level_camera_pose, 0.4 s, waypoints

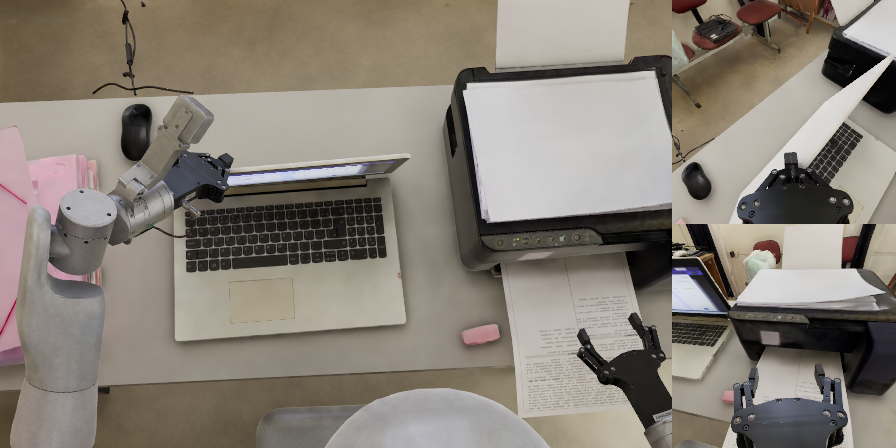R 381 956 156, -28 30 91, 96 3 28, 71. L -155 886 380, 49 63 61, 78 1 -63, 0. Camera 1147, 0 95 31, 100 0 0
R595739289472530591596503528071 L461721345549563561578501437000

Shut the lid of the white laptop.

L463729331552564557574500432000
